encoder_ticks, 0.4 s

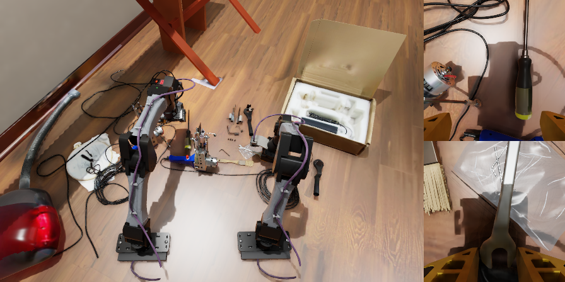R joints -15 119 79 -49 -20 -88, 381 -278 23, 11 32 -94, 96 -29 1, 26. L joints -12 131 129 -73 -4 -14, 494 137 154, 28 2 -96, 4 -100 -1, 65. Camera -180 -48 981, 56 1 -83, -1 -100 -2
1872,3399,2951,1487,1826,1045,26,1907,3539,3516,1221,1998,1892,65

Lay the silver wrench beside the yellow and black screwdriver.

1880,3388,2974,1446,1825,1059,0,1907,3539,3516,1221,1998,1892,65
